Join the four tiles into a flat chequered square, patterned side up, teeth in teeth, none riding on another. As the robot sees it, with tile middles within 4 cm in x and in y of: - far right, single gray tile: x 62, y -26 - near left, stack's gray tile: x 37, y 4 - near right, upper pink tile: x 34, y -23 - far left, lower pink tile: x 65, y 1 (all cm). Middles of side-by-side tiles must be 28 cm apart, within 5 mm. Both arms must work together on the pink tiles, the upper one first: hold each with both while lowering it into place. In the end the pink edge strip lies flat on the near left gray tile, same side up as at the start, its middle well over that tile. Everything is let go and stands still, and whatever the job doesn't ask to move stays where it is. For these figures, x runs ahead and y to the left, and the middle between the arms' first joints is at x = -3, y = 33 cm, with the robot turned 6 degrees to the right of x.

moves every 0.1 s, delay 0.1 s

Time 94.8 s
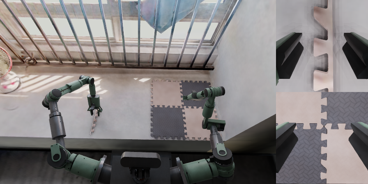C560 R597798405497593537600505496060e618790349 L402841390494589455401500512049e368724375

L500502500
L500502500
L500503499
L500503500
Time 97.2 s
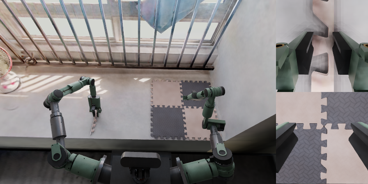C560 R597798405497593537600505496060e618790349 L402845390495589455401501512023e369727375

L500496500
L500491500
L500485500
L500482500
L500479501
L500476501
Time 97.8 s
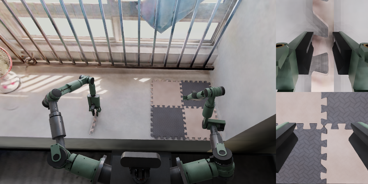C560 R597798405497593537600505496060e618790349 L402839390495589454401501512023e368723375

L500478501
L500481501
L500489500
L500497500
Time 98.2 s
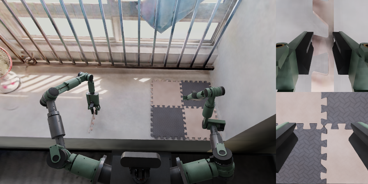C560 R597798405497593537600505496060e618790349 L403831390495589455401501512023e366719374

hold
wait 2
L504500501500499500490e502500501
L518501502501496500490e510499504
L536502504501493500490e520498507
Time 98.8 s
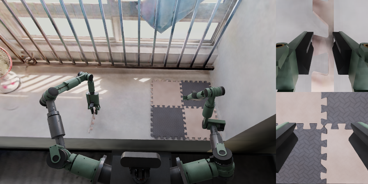C560 R597798405497593537600505496060e618790349 L404830390496589455401500510023e368718374

L554503505501490499490e531498510
L570503505501487499490e539497511
L582503504502485499490e547496510
L591503502501482499490e554495508
